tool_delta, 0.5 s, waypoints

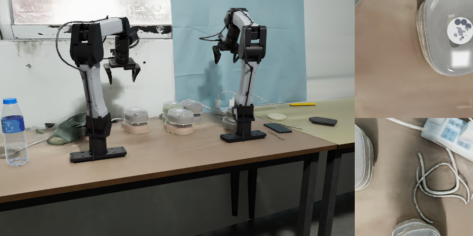R 238 111 1596, -15 87 47, 94 -2 33, 98. L -241 178 1376, -10 94 34, 92 -4 38, 98. Camera 429, 0 25 97, 100 0 0

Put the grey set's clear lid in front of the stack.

L445685552497485480500
